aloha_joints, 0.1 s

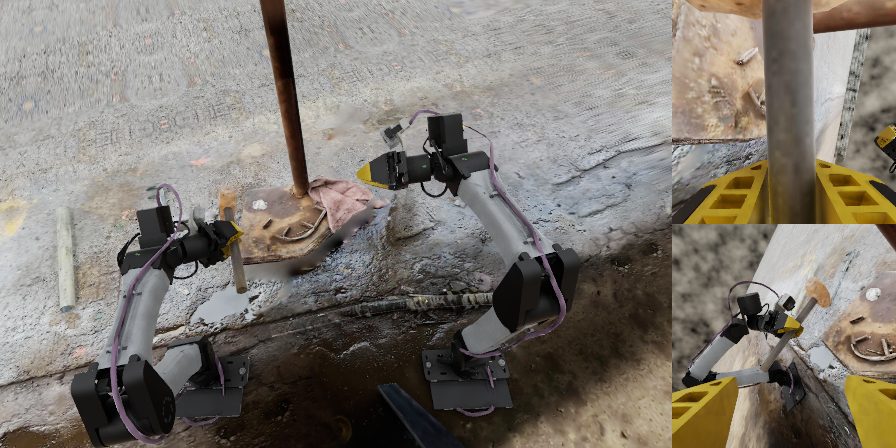R joints 14 88 84 -35 -71 19, 312 -74 341, 3 98 -20, 55 -18 -81, 71. L joints 10 56 42 -35 52 -48, 259 221 201, 53 -71 -46, 28 -37 89, 23. Camera -190 -3 916, 56 -1 -83, -3 -100 -1
[0.168, 0.982, 0.733, -0.603, 0.905, -0.842, 0.24, 0.240, 1.533, 1.463, -0.605, -1.235, 0.332, 0.75]

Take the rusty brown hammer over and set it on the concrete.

[0.245, 1.042, 0.858, -0.731, 1.032, -0.557, 0.00, 0.203, 1.602, 1.467, -0.810, -1.200, 0.205, 0.70]
